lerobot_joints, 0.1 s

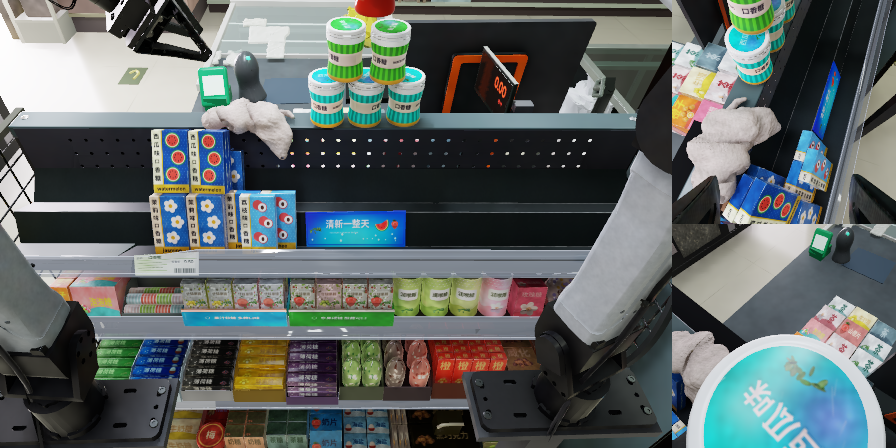R joints 23 90 102 -48 -13 -9, 391 -74 355, 64 51 -58, 62 -78 0, 50. L joints -5 88 101 -80 41 58, 306 143 318, 24 -68 -69, -95 -32 -2, 64. Camera -244 -3 551, 71 -3 -70, -3 -100 1
{"right_j1.pos": 22.8, "right_j2.pos": 90.3, "right_j3.pos": 102.2, "right_j4.pos": -48.4, "right_j5.pos": -12.8, "right_j6.pos": -9.3, "right_grip.pos": 50, "left_j1.pos": -4.9, "left_j2.pos": 88.4, "left_j3.pos": 101.5, "left_j4.pos": -80.0, "left_j5.pos": 41.2, "left_j6.pos": 58.1, "left_grip.pos": 65}

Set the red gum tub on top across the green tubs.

{"right_j1.pos": 23.3, "right_j2.pos": 91.7, "right_j3.pos": 101.1, "right_j4.pos": -46.3, "right_j5.pos": -12.2, "right_j6.pos": -8.5, "right_grip.pos": 39, "left_j1.pos": -4.9, "left_j2.pos": 88.4, "left_j3.pos": 101.5, "left_j4.pos": -80.0, "left_j5.pos": 41.2, "left_j6.pos": 58.1, "left_grip.pos": 66}
